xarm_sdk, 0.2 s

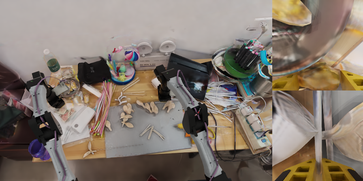R 485 -137 23, 2 1 -100, -100 4 -2, 6. L 509 468 15, 14 -17 -98, -78 -62 -1, 51. Camera -49 50 1061, 50 -3 -87, -6 -100 0
right.set_servo_cartesian([484.7, -137.2, 22.9, -179.0, 0.5, -92.1])
right.set_gripper_position(52)
left.set_servo_cartesian([508.9, 467.7, 14.7, -179.5, -12.8, -51.7])
left.set_gripper_position(460)

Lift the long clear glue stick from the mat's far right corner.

right.set_servo_cartesian([482.8, -136.9, 31.3, -177.5, 0.7, -92.1])
right.set_gripper_position(0)
left.set_servo_cartesian([507.0, 466.0, 24.3, -179.1, -13.0, -52.0])
left.set_gripper_position(415)
